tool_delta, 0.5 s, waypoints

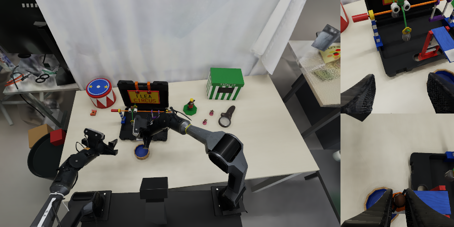R -149 780 380, -64 76 6, 3 -6 100, 14. L -282 756 344, 25 64 72, 95 0 -33, 60. Camera 950, 0 84 54, 100 0 0

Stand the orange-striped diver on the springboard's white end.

R502500502500501500486 L500500500500500500501
